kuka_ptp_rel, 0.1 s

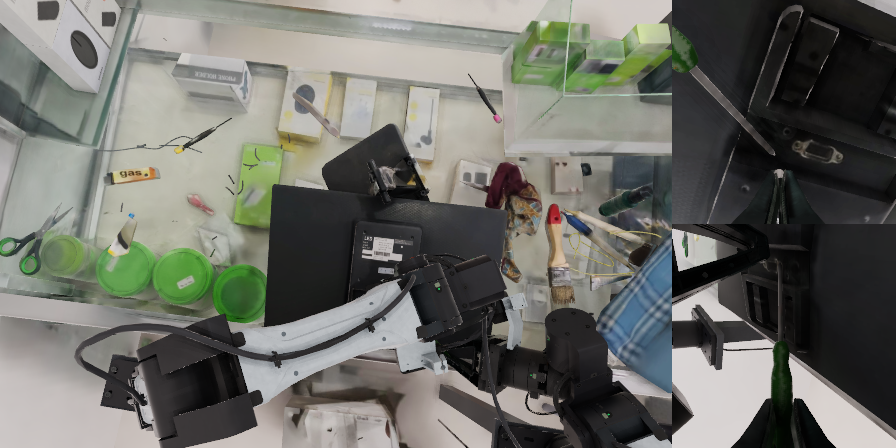R joints 28 54 13 -9 -46 37, 131 -103 80, 6 85 -53, 18 -53 -83, 11. L joints -62 115 89 -62 -6 95, 200 -22 69, 11 2 -99, -39 92 -2, 4. Camera 138 66 835, 20 3 -98, 16 -99 0

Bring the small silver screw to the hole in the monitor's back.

R: PTP_REL {A1 -0.08, A2 -0.06, A3 0.04, A4 -0.18, A5 -0.05, A6 -0.10}
R: GRIP(0.0)
L: PTP_REL {A1 -0.06, A2 0.17, A3 0.27, A4 -0.27, A5 -0.04, A6 0.01}
L: GRIP(0.0)
